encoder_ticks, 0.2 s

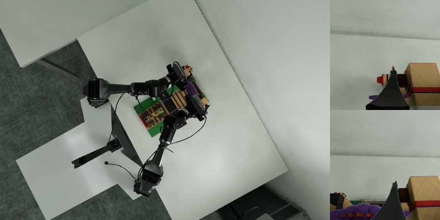R joints 39 117 -113 -45 45 55, 510 -22 281, 87 6 -50, 7 -100 -1, 57. L joints -27 102 -97 38 44 -48, 498 147 280, 82 5 -57, 6 -100 0, 57. Camera 294 -5 1331, 2 4 -100, 88 -47 0
2494,3383,768,1537,2560,2672,57,1740,3210,946,2477,2548,1505,57

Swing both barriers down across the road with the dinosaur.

2499,3377,779,1534,2561,2680,16,1735,3204,953,2479,2553,1501,16
